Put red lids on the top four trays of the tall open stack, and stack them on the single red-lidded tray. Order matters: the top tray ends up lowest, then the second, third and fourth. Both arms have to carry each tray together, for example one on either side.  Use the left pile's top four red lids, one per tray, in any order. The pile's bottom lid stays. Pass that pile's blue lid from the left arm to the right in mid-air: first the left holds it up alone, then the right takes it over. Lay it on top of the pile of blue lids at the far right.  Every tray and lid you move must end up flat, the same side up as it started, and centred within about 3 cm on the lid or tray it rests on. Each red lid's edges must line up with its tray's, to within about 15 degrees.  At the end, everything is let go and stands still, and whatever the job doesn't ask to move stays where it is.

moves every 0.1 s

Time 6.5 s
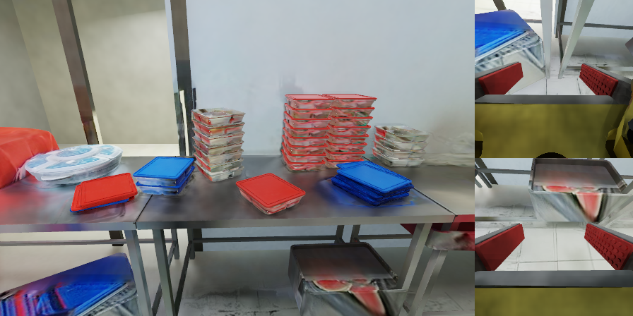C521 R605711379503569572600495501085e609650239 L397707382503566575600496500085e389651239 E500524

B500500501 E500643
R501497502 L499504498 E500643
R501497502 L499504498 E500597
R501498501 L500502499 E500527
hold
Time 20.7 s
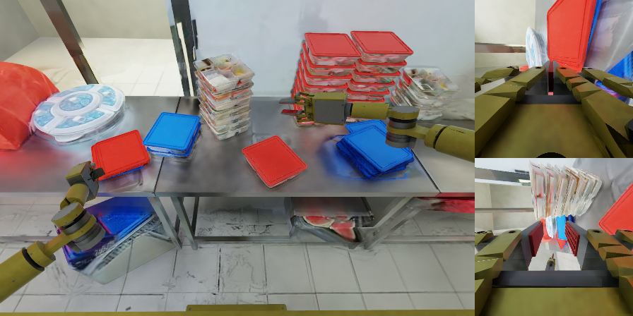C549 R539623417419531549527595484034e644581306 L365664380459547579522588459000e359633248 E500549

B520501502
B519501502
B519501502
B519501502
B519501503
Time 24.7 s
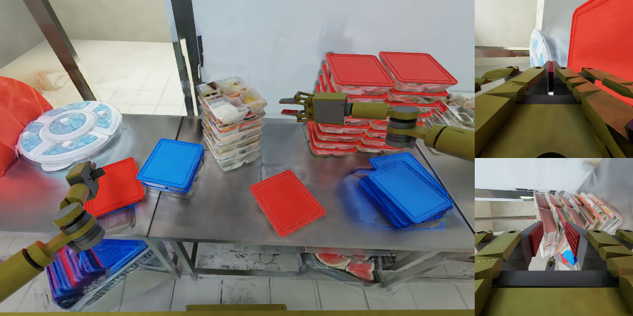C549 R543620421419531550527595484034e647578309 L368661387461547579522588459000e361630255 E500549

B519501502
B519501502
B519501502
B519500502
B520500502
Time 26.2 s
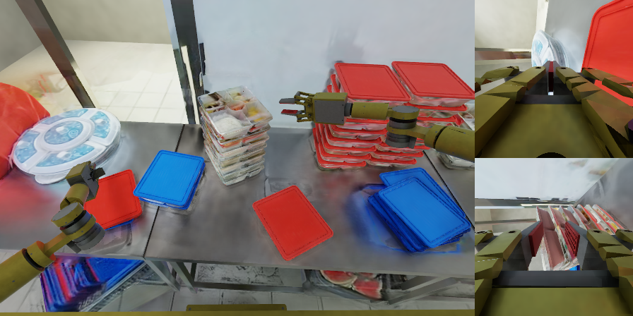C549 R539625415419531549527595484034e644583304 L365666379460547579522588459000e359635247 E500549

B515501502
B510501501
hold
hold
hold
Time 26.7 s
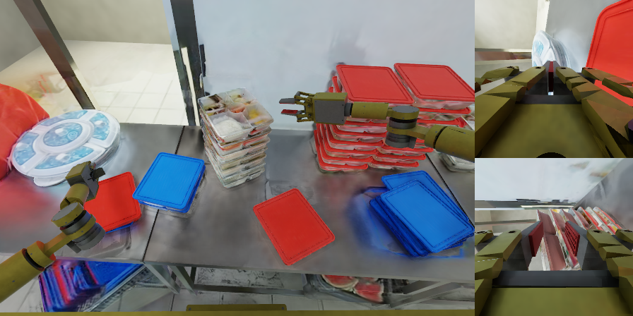C550 R538621417419531550527595484034e643579305 L364662382460547579522588459000e357631250 E500549

hold
L501506500498500499500
L501513499496500498500
L501527498492501496500
L501539498489501495500
L500537498490500495500
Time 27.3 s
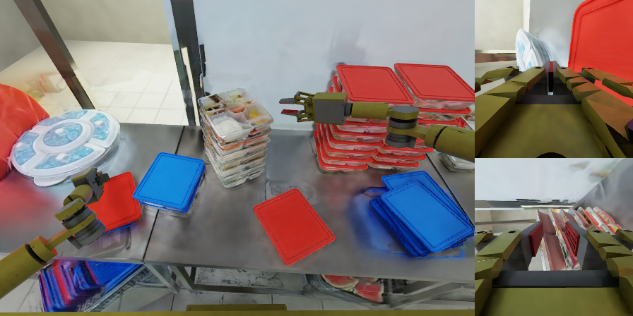C550 R538621417419531550527595484034e643579305 L365676381464559572527580447000e357630252 E500549

L501534498490500495500
L500523499493501497500
L500513500496501498500
L500506500
hold
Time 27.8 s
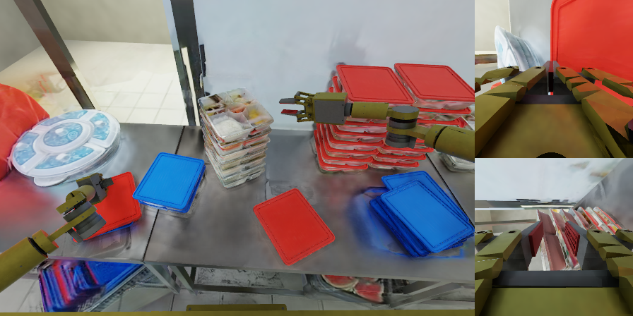C550 R538621417419531550527595484034e643579305 L366685380468568566530574439000e357629255 E500549

hold
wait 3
L500501500
L500502500
L500502500
hold
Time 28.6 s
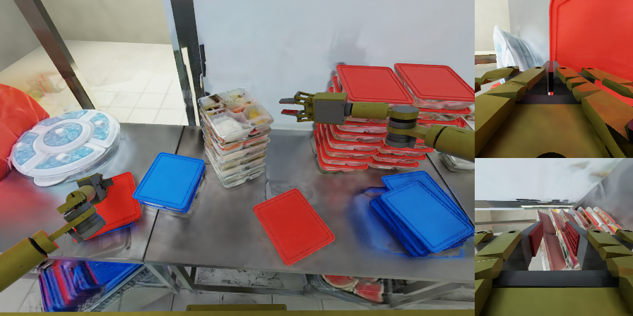C550 R538621417419531550527595484034e643579305 L365686380468568566530574439000e357629255 E500549

L500501500
L500502500
L500502500
L500502500
hold
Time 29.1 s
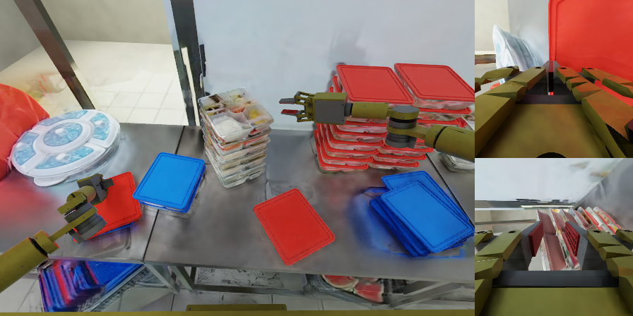C550 R538621417419531550527595484034e643579305 L365687381468568567529574439000e357629255 E500549

L500501500
L500502500
L501502499
L500502499
hold
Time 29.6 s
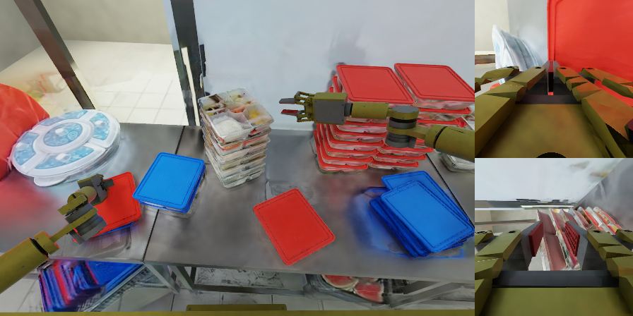C550 R538621417419531550527595484034e643579305 L365687381468567567529574439000e357629255 E500549

L500502500
L500502500
L500502500
L500500500
L500500500
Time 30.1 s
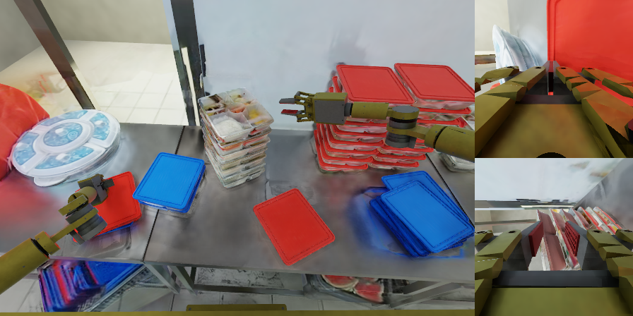C550 R538621417419531550527595484034e643579305 L365688381468567567529574440000e358629255 E500549

hold
L500499500
L500498499
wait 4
L499496504
L497492508
L493493517
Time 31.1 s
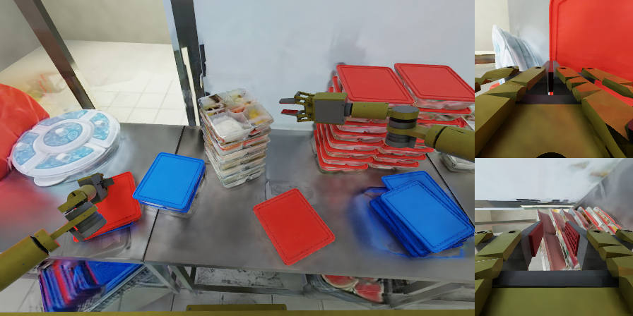C550 R538621417419531550527595484034e643579305 L364687383468568566530574439000e358629256 E500549

L489497524
L490501521501500501500
L493504515
L498506504
L502505495
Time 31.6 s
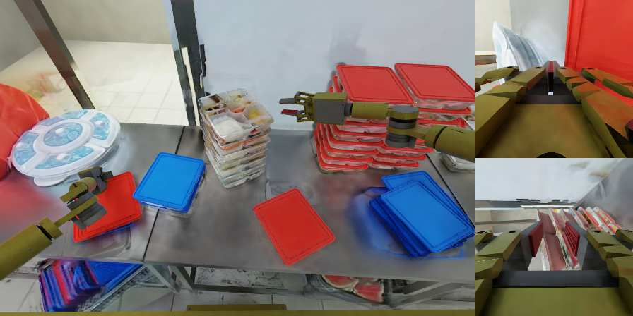C550 R538621417419531550527595484034e643579305 L360688390467567567529574440000e358627261 E500549

L507502486
L510500479
L511500478
L512500477
L512500477
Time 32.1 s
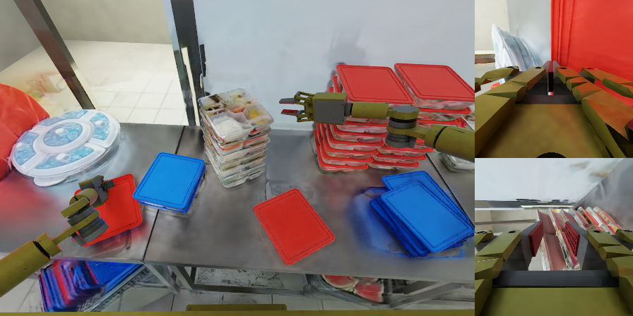C550 R538621417419531550527595484034e643579305 L365689379467566567529575440000e358630253 E500549

L512500477
L510500481
L507501485
L504500491
L502500496
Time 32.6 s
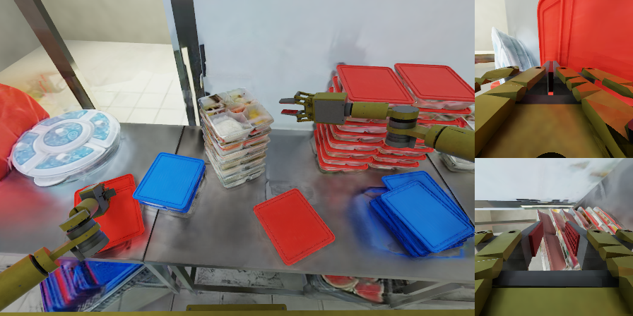C550 R538621417419531550527595484034e643579305 L369688372467566567529575440000e358632247 E500549

L500493500503502501500
L499486502505503502500
L501483495506505503527
L503479492509507503527
L507487479509506503523
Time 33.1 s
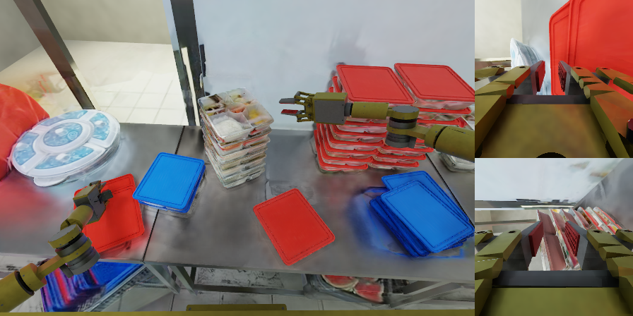C550 R538621417419531550527595484034e643579305 L371681369471556578521583448024e354630237 E500549

L511495467508505504506
L516500454509507504500
L520500444511508504500
L521502437512508504500
L522501437513509504500
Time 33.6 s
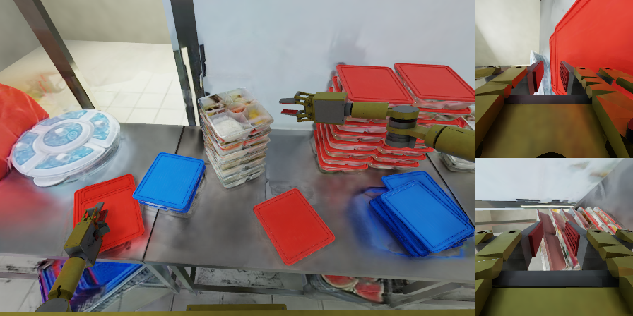C550 R538621417419531550527595484034e643579305 L382677343480534592510594467026e352625209 E500549

L522503437512509504500
L522501440512509503500
L518502447511509502500
L515504454510510502500
L509512464509513502500
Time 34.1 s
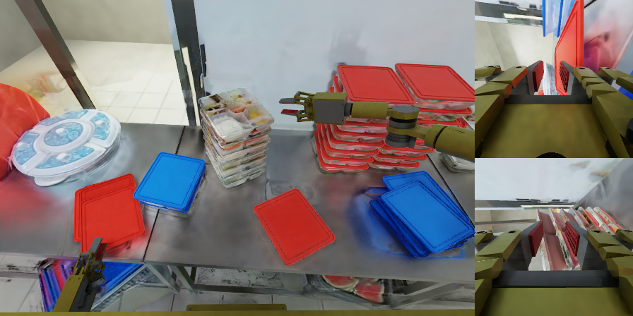C550 R538621417419531550527595484034e643579305 L391679314496512599502599488026e348618200 E500549

L504520471508515501500
L499523479507516500500
L496524486506517500500
L495517496504513501500
L493514503502508501500
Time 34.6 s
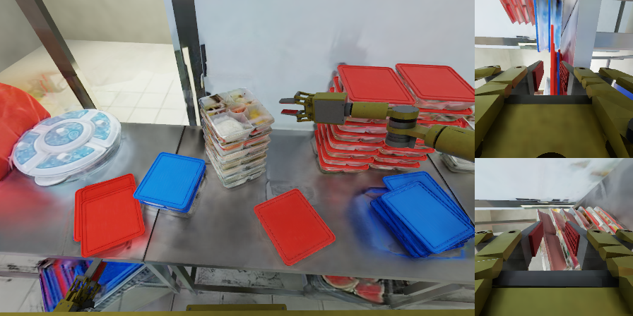C550 R538621417419531550527595484034e643579305 L389690306522502598500600498026e343619210 E500549

L494506507502504500500
L495501510
L497499506
hold
hold
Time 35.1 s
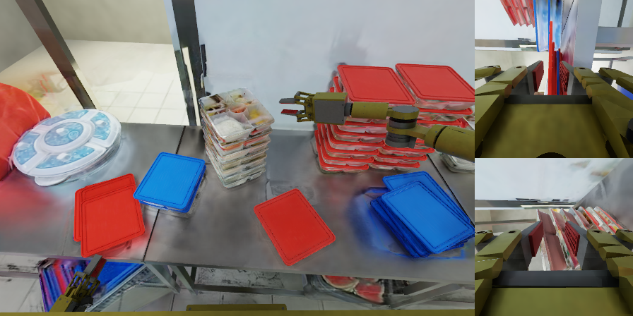C550 R538621417419531550527595484034e643579305 L388691308525500597500600500026e343620214 E500549

hold
L499500504
L497500508
L494500513500501500500
L493500517500502500500
L495500513
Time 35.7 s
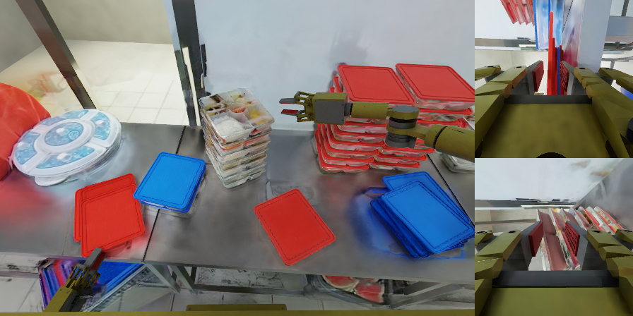C550 R538621417419531550527595484034e643579305 L386691314526500597501600500026e342620218 E500549

L496500508
L498500504500501500474
L500499501500501500474
L500499500500500500485
L500500500499500500494
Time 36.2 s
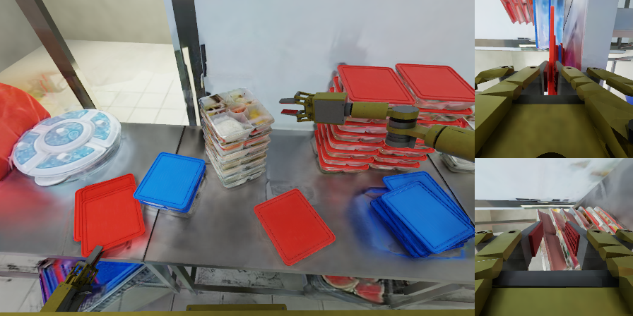C550 R538621417419531550527595484034e643579305 L385691316527500596500600500007e341620219 E500549

L500500500500500500494
L500499500500500500494
hold
hold
hold
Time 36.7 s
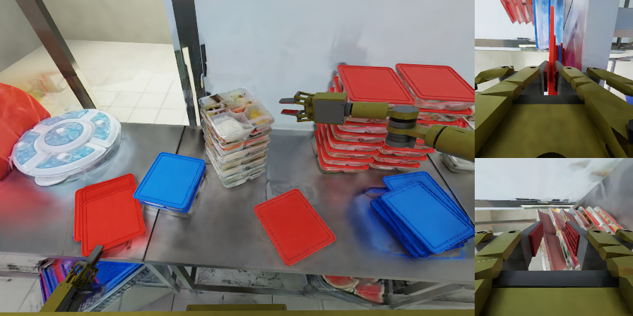C550 R538621417419531550527595484034e642579305 L385691316527500596500600500007e340619219 E500549

hold
R495499504 L500494500
R490499508 L500488500
R486498511 L493478496
R483499514 L487469493
R481498515e473508511 L489469494
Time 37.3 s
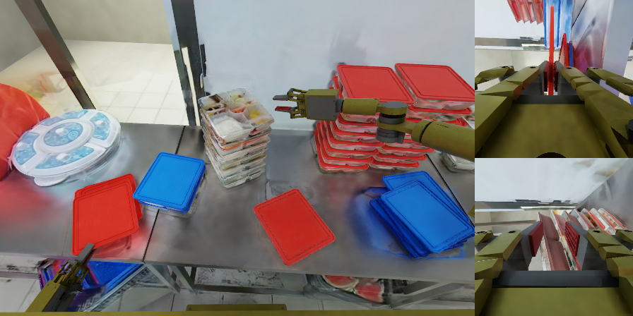C550 R532621422419531550527595484034e635579309 L382681314527501596500600499007e333611218 E500549

R481498514e471509510 L494472495499501500494
R485498511 L506470499496502501494
R489498508 L516467504494502502494
R495499504 L520465514496502501494
R498499501 L522466523
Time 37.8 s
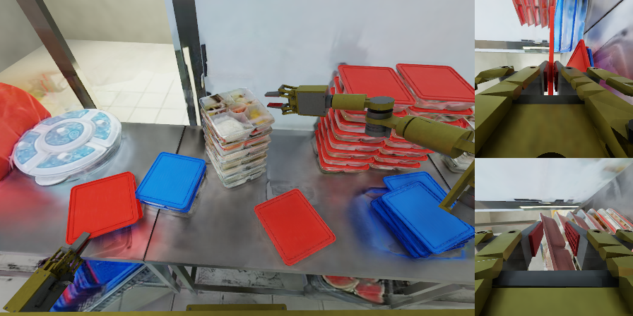C550 R526621426419531550527595484034e626581312 L388664318529507595498600493007e323596222 E500549

Re494509499 L523468535502500499494
Re494511498 L523469544504500498494
L523469549505500498494
L523468551506499499494
L524466551506499499494
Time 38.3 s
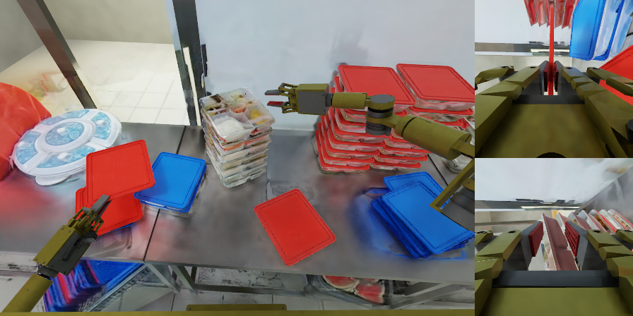C550 R526619427419531550527595485034e625584312 L400648342529500596500600500007e325601228 E500549

L525466549506499498494
Re495506499 L527466548505499498494
Re495507499 L530467546504499498494
L533465544504499498494
L535465542
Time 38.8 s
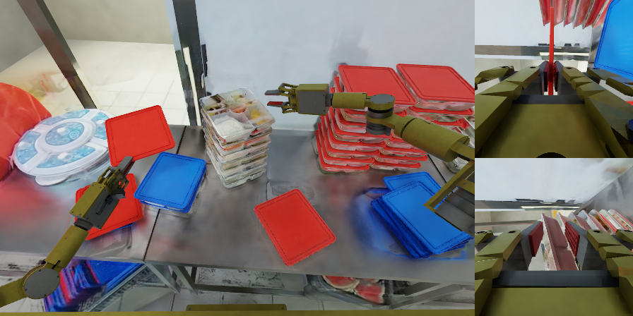C550 R526619427419531550527595485034e624586311 L416632367528493596501600507007e336616237 E500549

L537464540502499499494
L539464538
L541465535
L542466534501499498494
L548470527e551520533
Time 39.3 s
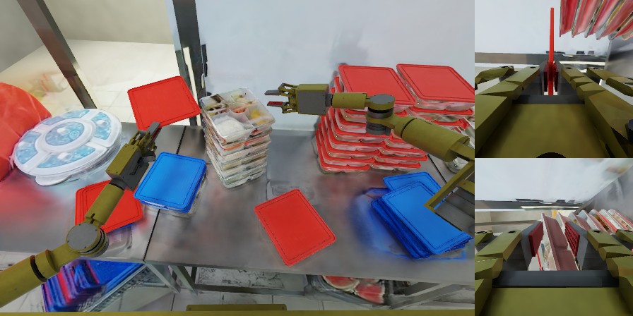C550 R526619427419531550527595485034e624586311 L439615386526491596502600509007e358630252 E500549

L554473520500500499494
L558480509498500499494
Re496503500 L562485499
Re496504499 L561493487498501500494
L560499479497501500494e561513489
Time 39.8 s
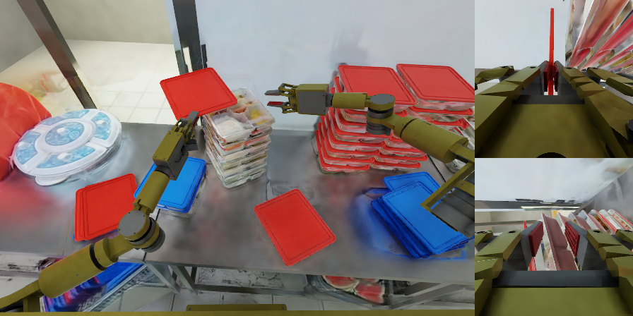C550 R526619427419531550527595485034e623587311 L470608387526494596501600506007e385636263 E500549

L559502477497500500494e564512479
L557505476496500500494
L551503477
L545503480498501500494e541499484
L534508485e533499483
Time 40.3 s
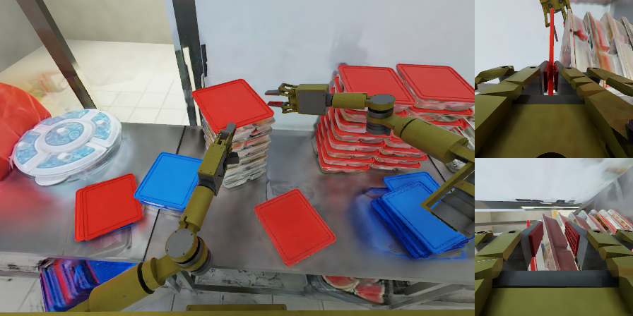C550 R526619427419531550527595485034e623587311 L497610376527499596501600501007e411639255 E500549

L523511489
L513514494
L506517498
L501513500
L500507500e504500492
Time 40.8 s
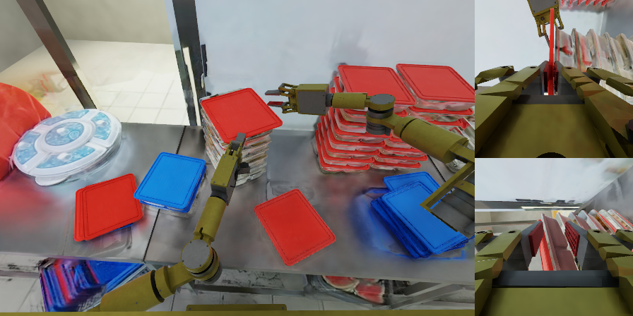C550 R526619427419531550527595485034e623587311 L502617373527499596501600501007e415639253 E500549

L500503500e505500492
L499502501
hold
hold
hold
L500500500499500500520
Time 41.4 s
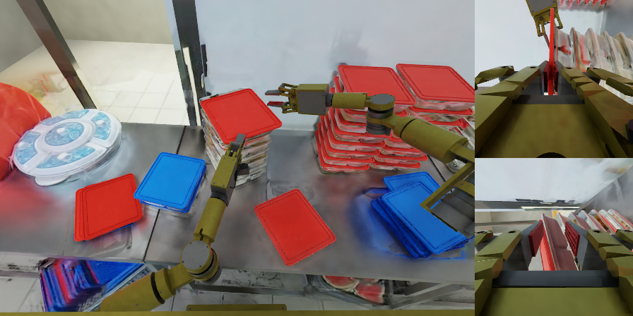C550 R526619427419531550527595485034e623587311 L502618373527499596500600501008e416640251 E500549

L500501500499500500520
L501500499500500500518
L503500499500500500505
L512500498
L520499497
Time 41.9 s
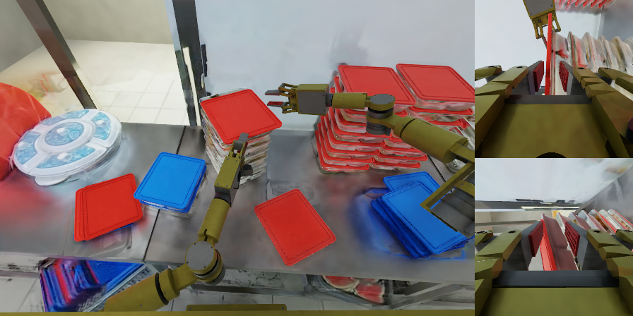C550 R526619427419531550527595485034e623587311 L505619373527500596501600500025e419639251 E500549

L525499496
L528499495
L521498497
L514498498
L507499499500500500475
